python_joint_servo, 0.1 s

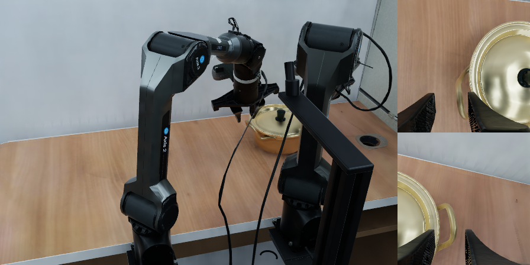R joints -44 87 -49 34 27 -73, 326 -335 118, 60 -13 -79, 9 -97 22, 31. L joints -51 103 -75 13 48 -59, 306 -132 116, 35 -16 -92, 2 -98 18, 34. Camera -640 216 693, 82 -20 -53, -23 -97 1
right.servo_j([-0.762, 1.526, -0.862, 0.595, 0.467, -1.278])
right.gripper.move(0.031)
left.servo_j([-0.884, 1.793, -1.310, 0.226, 0.845, -1.024])
left.gripper.move(0.034)

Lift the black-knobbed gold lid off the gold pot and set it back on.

right.servo_j([-0.630, 1.470, -0.955, 0.206, 0.677, -0.669])
right.gripper.move(0.039)
left.servo_j([-0.870, 1.710, -1.270, 0.172, 0.880, -0.776])
left.gripper.move(0.046)
